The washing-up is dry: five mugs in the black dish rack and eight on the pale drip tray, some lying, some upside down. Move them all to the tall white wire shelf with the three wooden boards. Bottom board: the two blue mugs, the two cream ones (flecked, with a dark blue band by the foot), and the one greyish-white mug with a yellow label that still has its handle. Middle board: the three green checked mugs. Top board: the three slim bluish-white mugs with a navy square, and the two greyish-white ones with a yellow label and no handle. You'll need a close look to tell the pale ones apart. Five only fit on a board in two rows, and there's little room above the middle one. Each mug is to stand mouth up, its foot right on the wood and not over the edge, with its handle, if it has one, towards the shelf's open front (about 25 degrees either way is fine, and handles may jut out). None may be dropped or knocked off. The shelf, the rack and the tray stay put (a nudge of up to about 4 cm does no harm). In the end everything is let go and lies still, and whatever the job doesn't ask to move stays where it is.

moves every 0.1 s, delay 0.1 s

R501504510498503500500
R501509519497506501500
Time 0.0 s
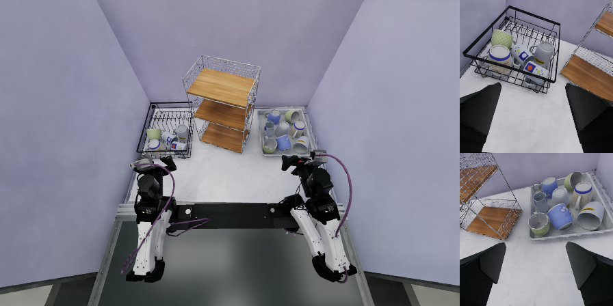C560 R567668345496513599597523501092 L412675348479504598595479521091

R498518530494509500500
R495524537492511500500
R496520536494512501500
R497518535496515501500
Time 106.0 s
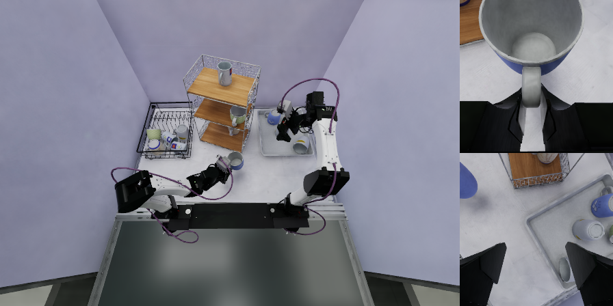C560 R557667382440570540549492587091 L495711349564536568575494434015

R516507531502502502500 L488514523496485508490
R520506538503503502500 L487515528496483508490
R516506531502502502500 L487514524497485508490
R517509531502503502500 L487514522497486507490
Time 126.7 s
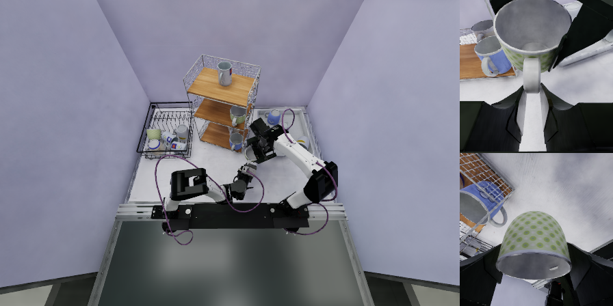C560 R525695364496596529540528413083 L519703354534500594593514466017

R499500500500500500509
L500496500
L501493500501500496490
L501493501501500495490
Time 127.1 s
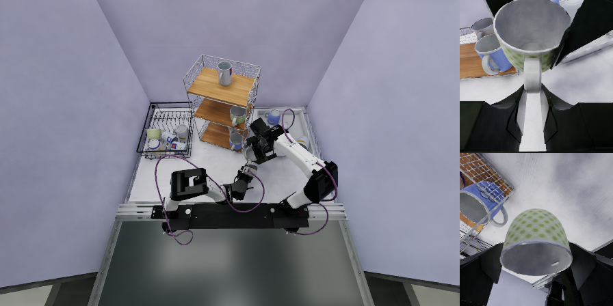C560 R525695364496596529540528413091 L519705354534502594593517466017

L501493501501500496490
R501494495499500500500 L499494500499499497490
R503488490498500499500 L497496498498499499490
R503474487499498499500 L494500497496498501490
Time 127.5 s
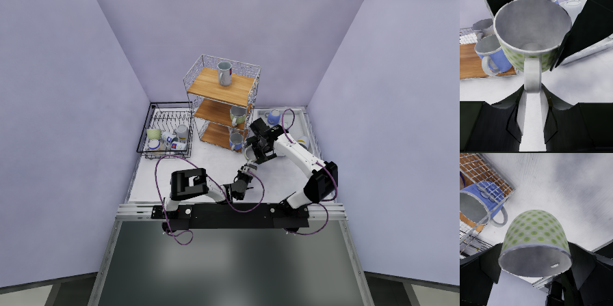C560 R525695364496596529540528412091 L519704354534501594593515466017

R503461484500496499500 L491504496494497503490
R509460491503489498500 L487508495493495504490
R517464497506482498500 L484512494492494506490
R526472508509477496500 L482515492491494507490
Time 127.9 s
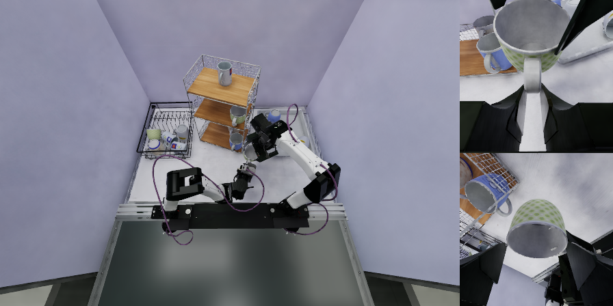C560 R525684363494595531545530416091 L517703353532506595594513468017

R531475515511475496500 L481514490491494508490
R531477523512473495500 L478510491491493507490
R527480529514472496500 L477506492492492506490
R517484523511477497500 L481504496495492505490
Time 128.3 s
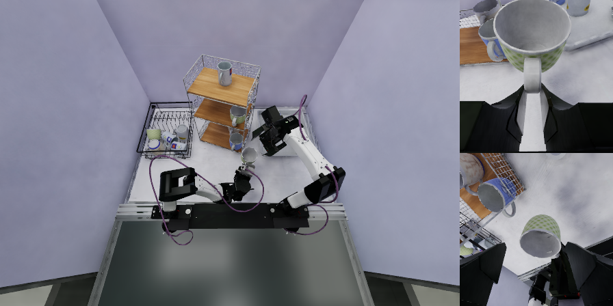C560 R535679370491592537560535428091 L514706350529516594594515468017

R514491528511478497500 L481501497496492504490
R513495533511478496500 L479499497497492504490
R510497531510480497500 L480497497498493504490
R514498537511481496500 L479492498498492504490
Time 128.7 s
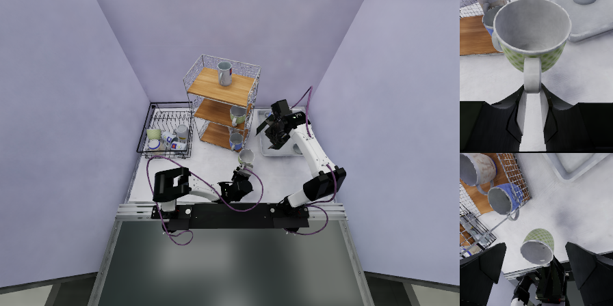C560 R540678377487590542572538441091 L510707349526522594594516470017

R514498540513480496500 L477490498498492504490
R512496537513481497500 L478491499498492505490
R514499540513481497500 L474488500498493505490
R516500542514480496500 L472486501498493506490
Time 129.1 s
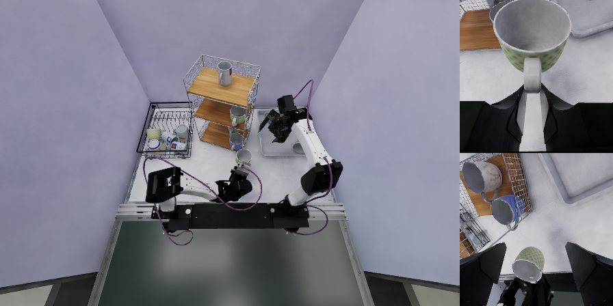C560 R544680385484588545579539453091 L507705348524526594594516471017

R512498539513482497500 L473488501498494506490
R514500541514481496500 L471483504497495506490
R515500542515479496500 L469479505495496506490
R513498537514482497500 L471482506495497506490
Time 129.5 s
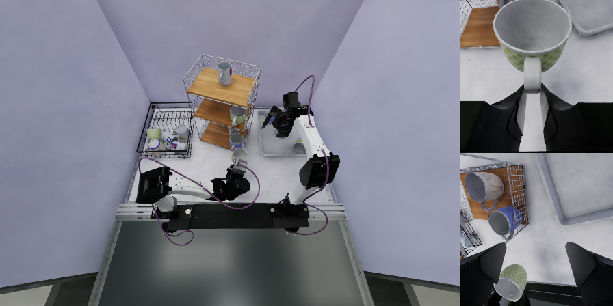C560 R550683396479584549587539469091 L501699347522530593595516472017

R514499538515482497500 L468477512495497505490
R515500538515481496500 L467476514494498505490
R513498537515482496500 L468480515494499506490
R513499539516481496500 L467475517495500506490
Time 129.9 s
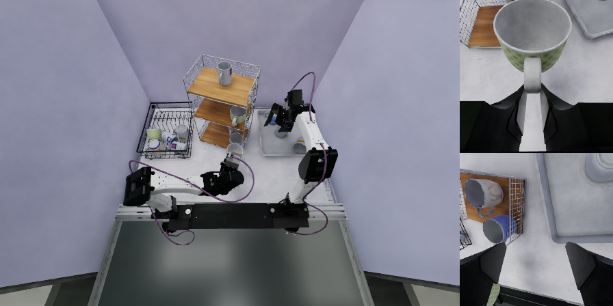C560 R554685404475581552590539482091 L495692350522535591595513472017

R515501539516482496500 L467474517495501506490
R514500536516483496500 L470478516496502506490
R515501537516482496500 L469477517496502505490
R515501537517481496500 L469477517497503505490
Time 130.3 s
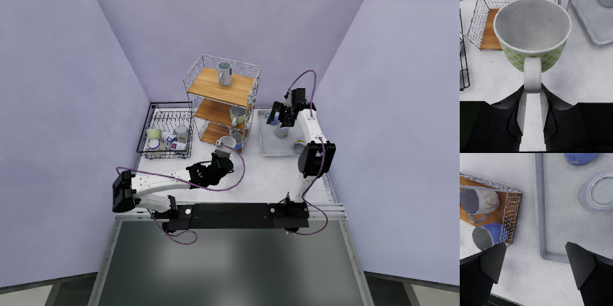C560 R560689414470577556593536499091 L485682356523539589595509472017

R513499535516482496500 L472479516497503505490
R514501536517482496500 L471477516499504504490
R513502536517482496500 L471476516499505502490
R512501533517483496500 L473479515500505502490
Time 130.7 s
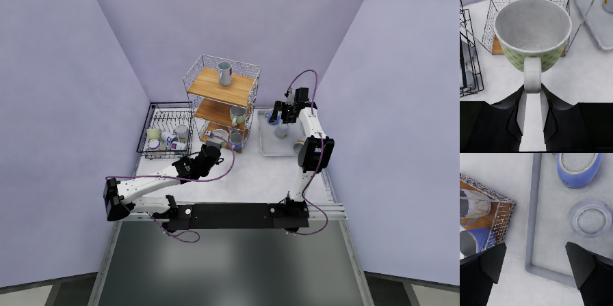C560 R565693423465573558593533515091 L476675361524540588595508470017

R513503533517483496500 L472477517501504501490
R513503533518482496500 L474476517502505500490
R512501532518483496500 L477478516502505500490
R512503534519483496500 L475476519503505499490
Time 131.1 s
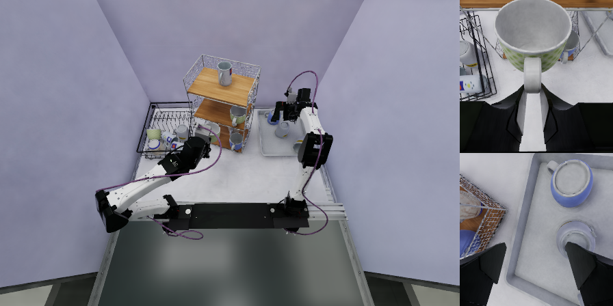C560 R569698430460568561591528530091 L465669367525539588595506470017

R512505533519482495500 L476475521505506498490
R510501530518483496500 L481477519505506498490
R511503531519483496500 L482478522506506497490
R510504529518483496500 L488476523508507496490
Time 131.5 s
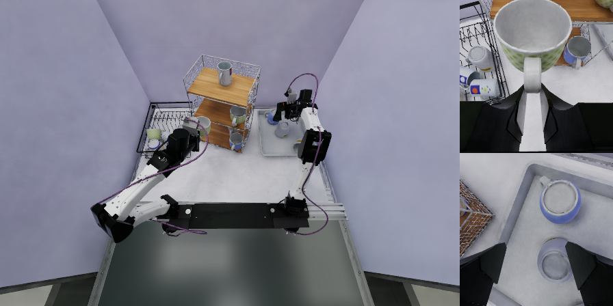C560 R573703437454564562588521543091 L455666372525538589595505471017

R508501526517484496500 L492476522508506496490
R506502524516485496500 L493476523509505496490
R504501520515486497500 L498477522509506497490
R503498519515487497500 L498479523509505497490
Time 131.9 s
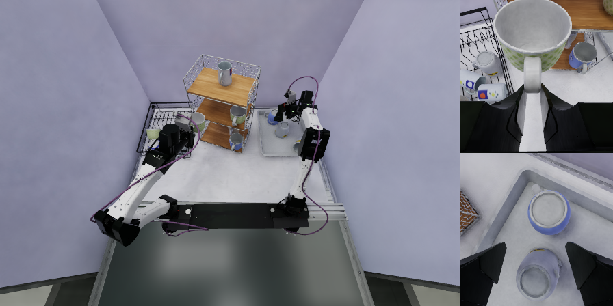C560 R575707443450560563584514553091 L450663376528535589595503469017

R502496516513490498500 L500481521508504498490
R502496514512491498500 L501484520507503498490
R501495513511492499500 L502485518506503498490
R501495513510492499500 L500486519506502498490
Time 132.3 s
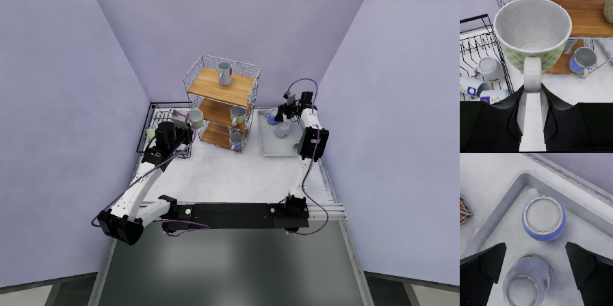C560 R576709446447557563580508560091 L448662380531532590595501467017

R502496512509492499500 L499486519506502499490
R502496510508493499500 L500486517506502499490
R501497508508494500500 L502485514506502499490
R500498508507494500500 L503485512506502500490
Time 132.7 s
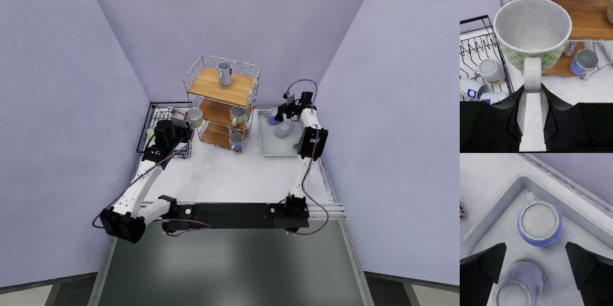C560 R576710448445555563578505563091 L447663382531532589595500467017

R500498507507495500500 L503485511506501500490
R500498506506495500500 L503485511506501500490
R500497505505496501500 L503485511506501500490
R500495504505496501500 L502487510505501500490
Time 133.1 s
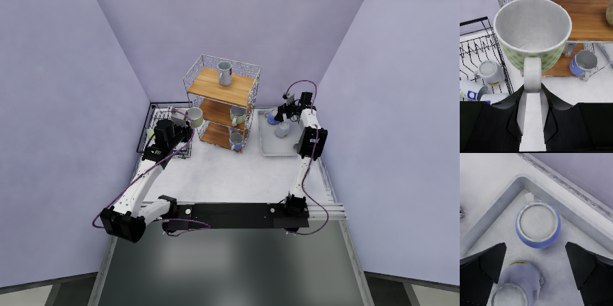C560 R576711449445554563576503564091 L448661383532531590594501466017

R500495504505496501500 L501490506504500500490
R501494504505497501500 L500495503
R501494504504497501500
R501495503503498500500 L499502500
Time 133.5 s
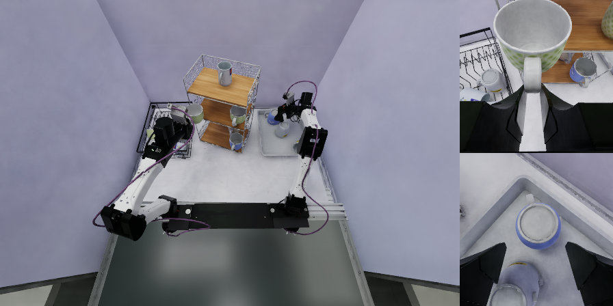C560 R576710449443552563575502566091 L448658385532527591594502466017

R500497502 L499503499
L499503499
L499503499
L500503499
